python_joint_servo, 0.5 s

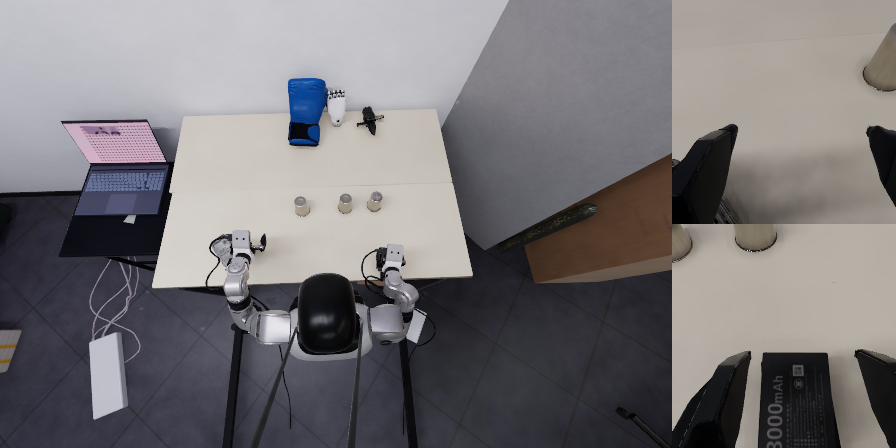R joints 0 -13 -32 -58 78 89 -50, 232 -213 90, 80 -12 -59, -15 -99 0, 61. L joints -16 36 36 -41 -42 90 -6, 300 258 142, 85 -6 -52, -9 -100 -3, 74. Camera 0 -15 1006, 35 -2 -94, -6 -100 0
right.servo_j([0.001, -0.231, -0.550, -1.019, 1.354, 1.554, -0.865])
right.gripper.move(0.061)
left.servo_j([-0.279, 0.624, 0.624, -0.716, -0.735, 1.572, -0.103])
left.gripper.move(0.074)

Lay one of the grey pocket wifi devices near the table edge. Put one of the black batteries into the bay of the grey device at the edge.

right.servo_j([0.148, -0.358, -0.339, -1.006, 1.160, 1.272, -0.749])
right.gripper.move(0.060)
left.servo_j([-0.343, 0.652, 0.787, -0.460, -1.605, 1.600, 0.992])
left.gripper.move(0.073)
